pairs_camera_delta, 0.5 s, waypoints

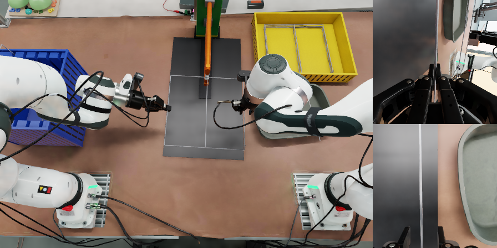R 246 -50 925, 5 31 95, 100 5 -7, 36. L -78 -66 947, 89 22 39, 44 -26 -86, 6. Camera 1041, -3 -33 -94

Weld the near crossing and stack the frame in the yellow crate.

R: position x=-2 y=+3 z=+9 rotation rx=-1.3 ry=-1.2 rz=-0.3 grip=-1 | L: position x=+0 y=+0 z=+0 grip=-6
